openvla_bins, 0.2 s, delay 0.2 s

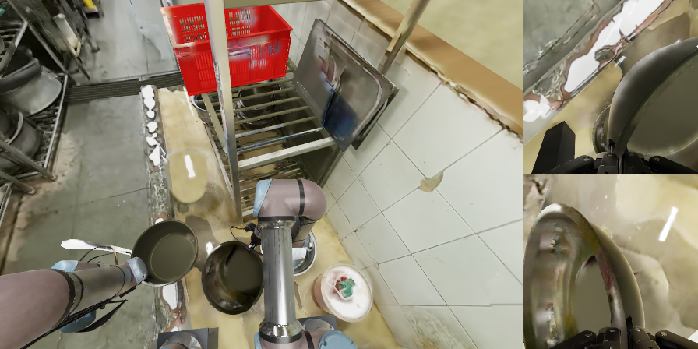R -66 437 1205, -35 74 58, 61 -29 74, 7. L -478 429 855, 35 46 81, 39 -86 32, 4. Camera 1432, 4 -53 -85

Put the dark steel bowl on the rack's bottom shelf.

128 127 127 128 128 128 0 128 128 128 128 128 128 0
